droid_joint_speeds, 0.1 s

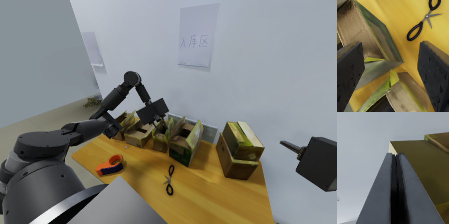R joints 145 -78 56 79 50 -44 -96, 710 -186 302, 71 66 -25, -23 -11 -97, 0. L joints -142 -55 115 -99 -84 107 74, 494 344 268, 3 -52 -85, -86 42 -29, 42. Torso joints 491. Base. Head 36 32. Camera 129 43 680, 69 49 -53, 58 -81 0

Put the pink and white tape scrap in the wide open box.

[0.00, 0.00, 0.00, 0.00, 0.00, 0.00, 0.00, 1.00, 0.42, 0.54, -0.32, -0.40, -0.11, 0.23, 0.88, 0.53, 0.000, 0.000, 0.000, 0.00, 0.00, 0.00]
